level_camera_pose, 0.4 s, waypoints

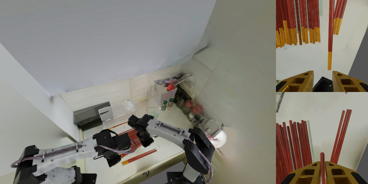R 37 747 248, 4 100 -4, 50 -6 -86, 4. L -139 712 157, -2 100 1, 51 2 -86, 24. Camera 840, -1 74 67, 100 1 0
R509687312504600496550494414004 L465678289498600501551502414024

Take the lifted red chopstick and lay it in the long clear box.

R507684314500600499551499414000 L465677289500600501551501414025
